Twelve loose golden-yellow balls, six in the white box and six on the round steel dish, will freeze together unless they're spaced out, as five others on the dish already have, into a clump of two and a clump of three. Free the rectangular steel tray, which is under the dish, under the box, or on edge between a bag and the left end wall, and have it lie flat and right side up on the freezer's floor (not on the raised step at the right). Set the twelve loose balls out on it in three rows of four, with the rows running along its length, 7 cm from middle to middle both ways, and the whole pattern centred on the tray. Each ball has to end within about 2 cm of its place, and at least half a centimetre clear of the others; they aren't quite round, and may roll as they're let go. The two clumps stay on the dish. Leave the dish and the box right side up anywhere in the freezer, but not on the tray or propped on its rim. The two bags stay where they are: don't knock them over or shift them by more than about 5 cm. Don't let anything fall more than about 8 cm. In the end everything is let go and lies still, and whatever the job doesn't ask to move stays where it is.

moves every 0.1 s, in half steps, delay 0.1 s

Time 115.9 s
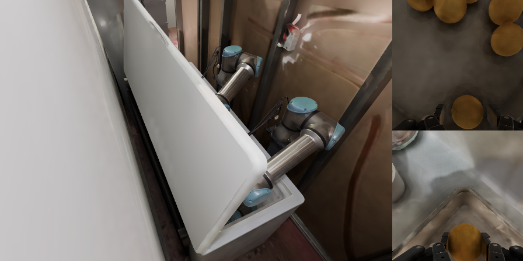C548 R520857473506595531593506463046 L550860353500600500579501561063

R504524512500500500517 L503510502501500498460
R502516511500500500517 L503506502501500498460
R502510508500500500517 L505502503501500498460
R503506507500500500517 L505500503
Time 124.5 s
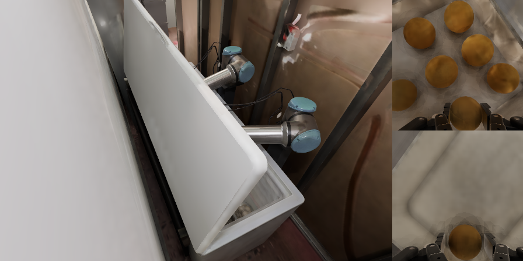C548 R450859497492599511586513450058 L518858435513598515598489486044

R503506502501500498460 L507518504500500500514
R503502502501500498460 L506512502500500500514
R505500503 L506506502500500500514
R503498502500500500460 L504504500500500500511
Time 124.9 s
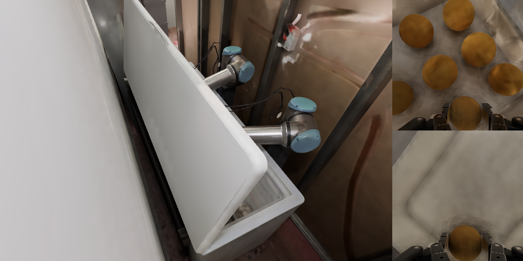C548 R450860497492599511586512450048 L518860435513598515599489486053

R503498502500500500460 L504504500
R506478499500500500460 L501482498
R505458496500500500460 L499460494
R504430490 L492428490
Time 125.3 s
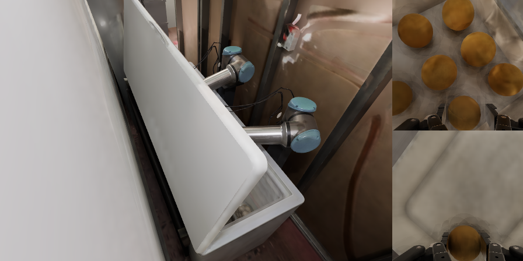C548 R450859498492599511586512450046 L519860435513598515599489486058

R506406487 L483398486
R505408489 L484398485
R505414489 L484406485
R503438492 L488432490
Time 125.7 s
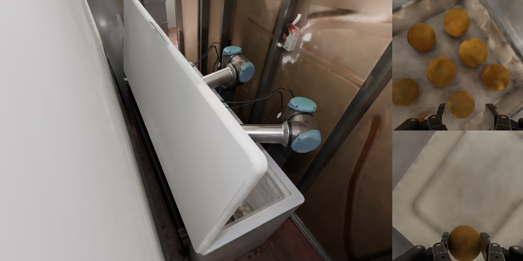C548 R451850497492599511586512450046 L518851434513598515598489486058

R502460494 L491456492
R500478496 L493474496
R499488497 L497486498
R498494499 L497490498
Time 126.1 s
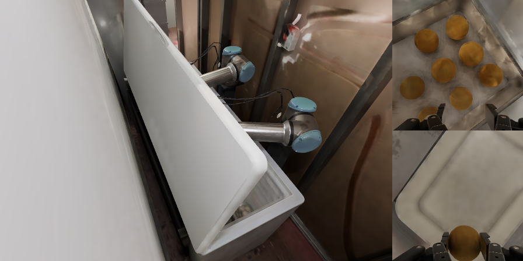C548 R452844496492599511586512450046 L517845433513598515599489486058

L497494498
L496496500
L497498501
R500504500
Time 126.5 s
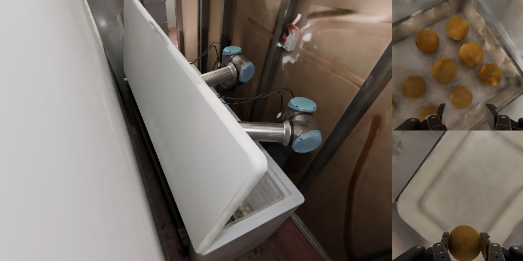C548 R451843496492599511586512450046 L517844433513598515599489486058

R500504500
R502504501
R503504502
R505504503
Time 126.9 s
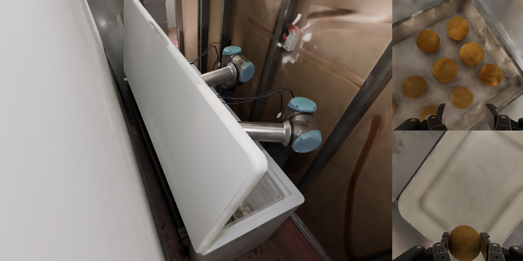C548 R451843496492599511586513450046 L517844433513598515599489486058

R503502502
hold
hold
hold
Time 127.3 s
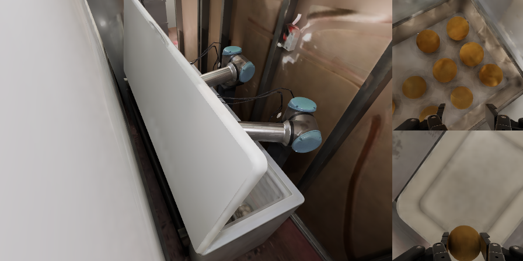C548 R452844496492599511586512450046 L517844433513598515599489486058

hold
L502486475
L506448416
L522394339
L548342265
L546362297
L579344275
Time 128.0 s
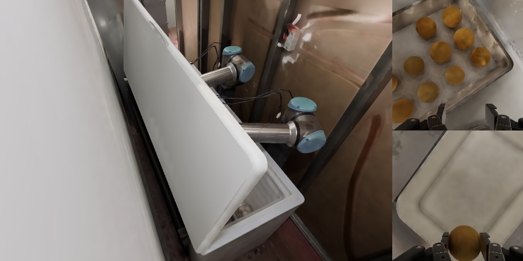C548 R452844496492599511586512450046 L519834417513598515599489486058

L567386339
L586380336
L582398365
L565424402
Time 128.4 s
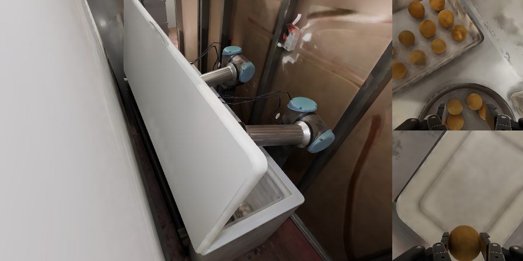C548 R452844496492599511586512450046 L527818395513598515599489486058

L544450435
L524472466
L511484483
L505492492
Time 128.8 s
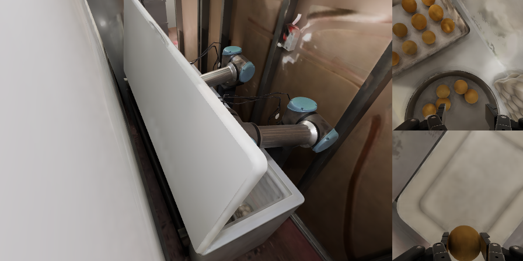C548 R451844496492599511586512450046 L533811385513598515599489486058

L502494497
L501496498
hold
hold
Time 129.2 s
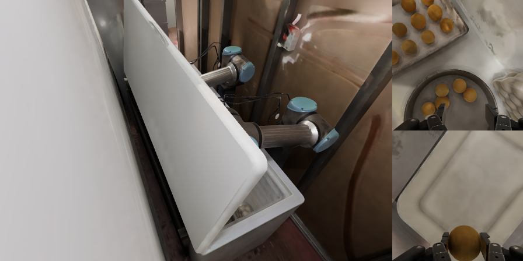C548 R451844496492599511586512450046 L534810384513598515599489486058

hold
R515502481500494500490
R551504431498482499490
R606506371497464501490
R665510316497446501490
R648510343497454501490
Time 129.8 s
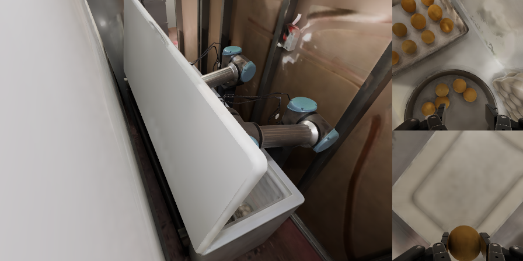C548 R456844488491599510589512456046 L534810384513598515599489486058

R683512337498446499490
R687512351498448499490
R671512377498454499490
R629510414498466499490
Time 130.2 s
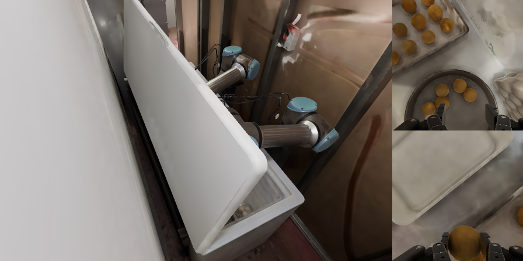C548 R476844468489599506596512476046 L534810384513598515599489486058

R584508450500478500490
R548506476500488500490
R525504490
R515504498
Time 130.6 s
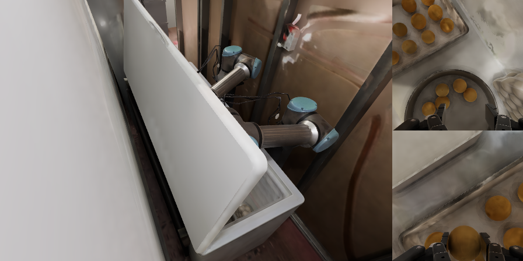C548 R488845459488599505598512487046 L534810384513598515599489486058

R509504501
R505504503
R502502504
hold
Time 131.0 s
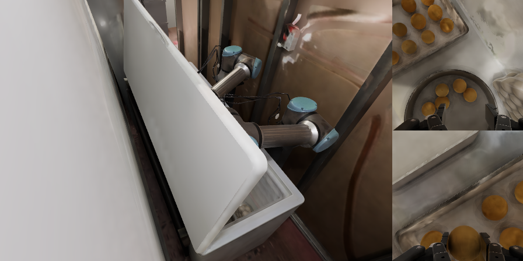C548 R490845459488599505598512488046 L534810384513598515599489486058

hold
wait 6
R498512499
R497522501
R497534501
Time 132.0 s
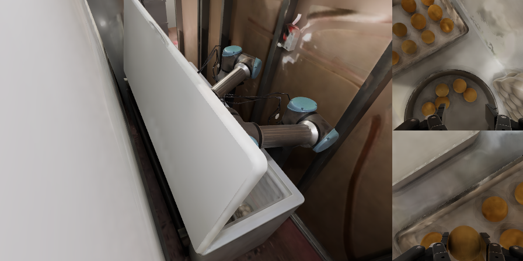C548 R489846459488599505598512488046 L534810384513598515599489486058

R496542502
R496546502
R496548502
R496550502
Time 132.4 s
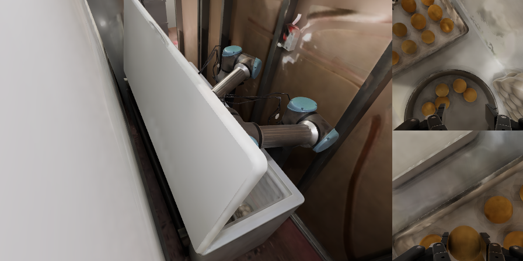C548 R489850459488599505598512487046 L534810384513598515599489486058

R496550502
R496548502
R496546502
R498542503
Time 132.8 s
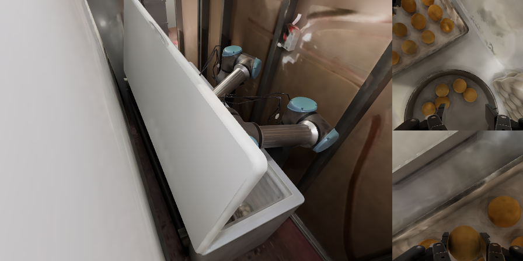C548 R488856460488599505598512487046 L534810384513598515599489486058

R498536503
R499526502500500500517
R499518502500500500517
R502510501500500500517
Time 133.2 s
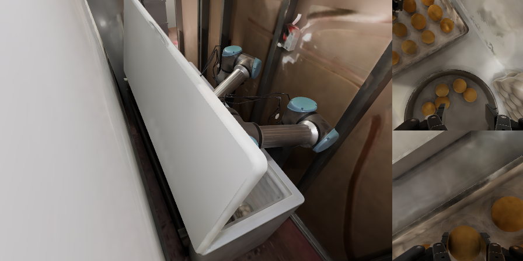C548 R488860460488599505598512487046 L534810384513598515599489486058

R502506501500500500517
R502504501500500500517
hold
hold
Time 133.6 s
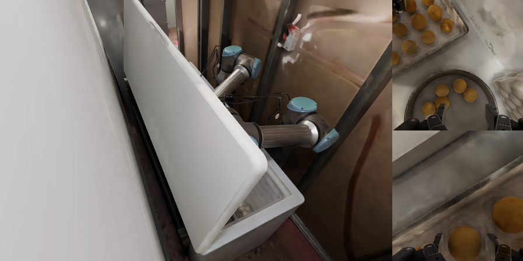C548 R488861460488599505598512487063 L534810384513598515599489486058

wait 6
R503476499
R506452499
R510408492
R512372484
R520350465498500496525
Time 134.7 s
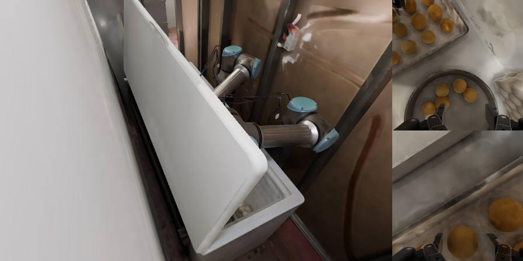C548 R489856460488599505598512488063 L534810384513598515599489486058

R529336447497500493525
R535334427496500491525
R530372438498500492525
R532374431496500491517
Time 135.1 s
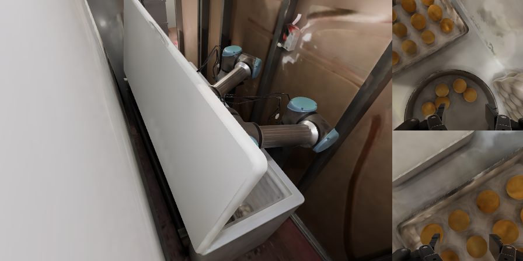C548 R492838455491599504599510487078 L534810384513598515599489486058

R536372426496500491500
R539360416495500490500
R541354410495500490500
R541352410495500490500
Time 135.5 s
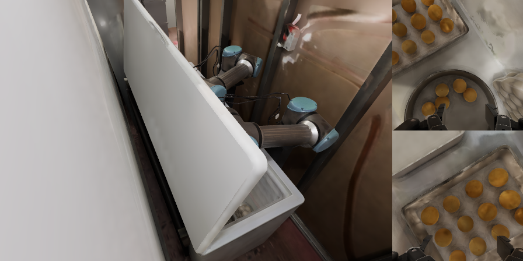C548 R496823446495600503599506487088 L534810384513598515599489486058

R536372421495500490500
R529392436496500491500
R521426456497502493500
R513452473
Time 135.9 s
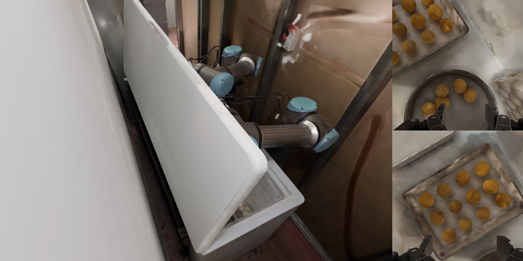C548 R500808437499600501599501487088 L534810384513598515599489486058

R506474483
R504486490
R502492494
R499494497
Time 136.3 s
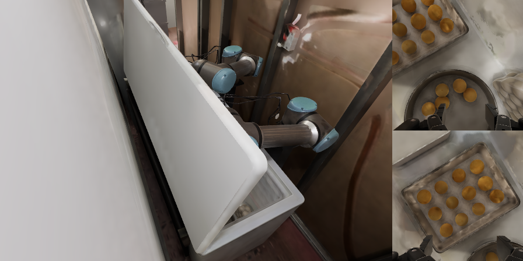C548 R501804434500600500599500487088 L534810384513598515599489486058

hold
hold
hold
hold
